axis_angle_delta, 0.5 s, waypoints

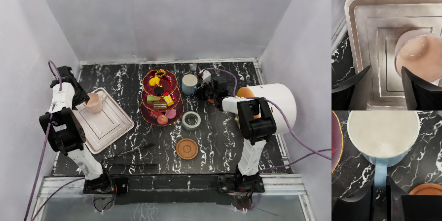R 475 -143 61, 68 57 -46, 63 -77 -3, 13. L 381 463 111, 31 31 -90, 67 -74 -2, 45. Camera -161 9 965, 50 2 -86, -1 -100 -3

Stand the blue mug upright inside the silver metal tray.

right position: -8.9 -1.0 8.1; rotation: 0.53 0.62 0.58 4.1; gripper: 0.0
left position: -4.2 -9.6 8.3; rotation: -0.08 -0.21 -0.97 20.4; gripper: 4.5
